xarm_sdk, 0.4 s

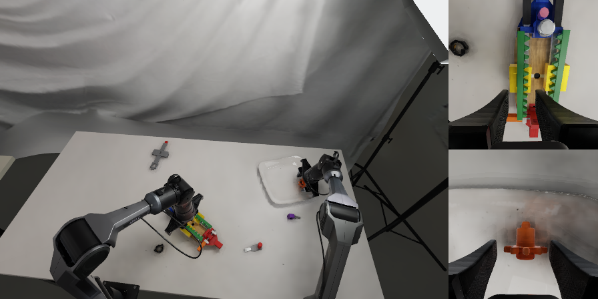R 513 -357 30, 23 13 -96, -93 -27 -26, 59. L 255 104 110, 2 3 -100, 85 -52 0, 31. Camera -70 -37 919, 64 3 -77, 9 -100 3
right.set_servo_cartesian([512.8, -357.0, 30.0, -165.0, 3.6, -72.8])
right.set_gripper_position(504)
left.set_servo_cartesian([255.0, 103.5, 110.5, -179.9, -1.9, 58.5])
left.set_gripper_position(261)

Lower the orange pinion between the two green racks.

right.set_gripper_position(271)
left.set_servo_cartesian([255.1, 103.7, 110.3, -179.9, -1.9, 58.6])
